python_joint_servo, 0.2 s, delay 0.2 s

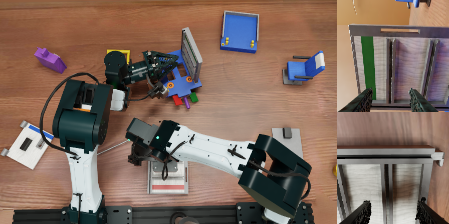R joints 62 109 71 -50 0 -28, 166 52 43, 0 3 -100, 100 -2 0, 40. L joints -10 129 59 69 62 91, 443 16 136, 30 -95 -1, -1 1 -100, 31. Camera 18 46 899, 33 -1 -95, -3 -100 0
right.servo_j([1.078, 1.899, 1.234, -0.865, -0.007, -0.488])
right.gripper.move(0.040)
left.servo_j([-0.176, 2.258, 1.029, 1.201, 1.085, 1.582])
left.gripper.move(0.031)

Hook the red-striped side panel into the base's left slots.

right.servo_j([1.079, 1.914, 1.176, -0.824, -0.004, -0.486])
right.gripper.move(0.035)
left.gripper.move(0.032)
